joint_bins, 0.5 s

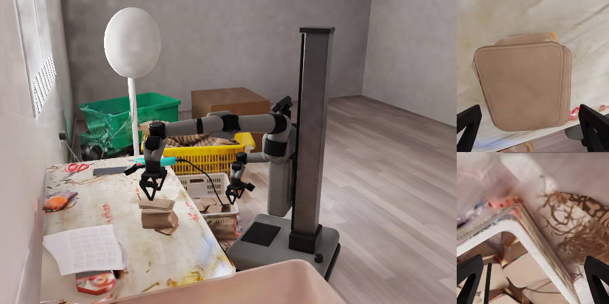R joints 8 52 -11 -126 -55 -63 -84, 343 -174 -240, -2 4 -100, 1 100 4, 89. L joints -98 52 -102 -31 40 70 -79, 352 592 132, -2 1 -100, 26 -97 -2, 89. Torso joints 142. Base. Camera -535 1877 859, 38 -86 -34, -91 -41 0

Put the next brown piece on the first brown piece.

128 128 128 128 128 128 128 253 134 128 131 136 128 128 129 255 128 128 128 128
